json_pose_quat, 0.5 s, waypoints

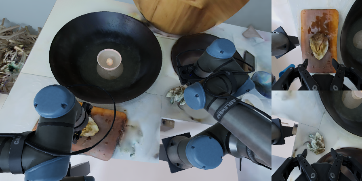R 302 -381 111, 0 0 -100, 100 -5 0, 88. L 205 126 128, 0 0 -100, 86 -50 0, 87. Camera 82 15 744, 36 -21 -91, -23 -97 13
{"right": {"position": [0.302, -0.381, 0.111], "rotation": [0.001, 0.724, 0.690, -0.001], "gripper": 0.088}, "left": {"position": [0.205, 0.126, 0.128], "rotation": [0.002, -0.867, -0.499, -0.001], "gripper": 0.087}}

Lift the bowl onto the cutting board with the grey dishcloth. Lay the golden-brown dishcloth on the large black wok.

{"right": {"position": [0.297, -0.383, 0.066], "rotation": [0.001, 0.724, 0.690, -0.003]}, "left": {"position": [0.195, 0.109, 0.084], "rotation": [-0.006, -0.880, -0.474, -0.014]}}
